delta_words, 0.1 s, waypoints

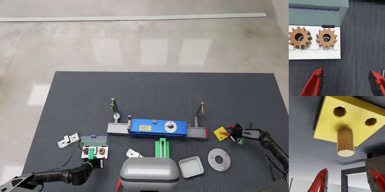R 485 1183 387, -44 82 37, -63 1 -77, 42. L -285 1126 209, 17 85 50, 99 -16 -7, 45. Camera 1261, -2 88 48, 100 2 0

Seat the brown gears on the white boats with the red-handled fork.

R down 1 near 1 tipaway 0 open 1 L right 15 up 8 near 34 cw 1 tipright 4 open 1
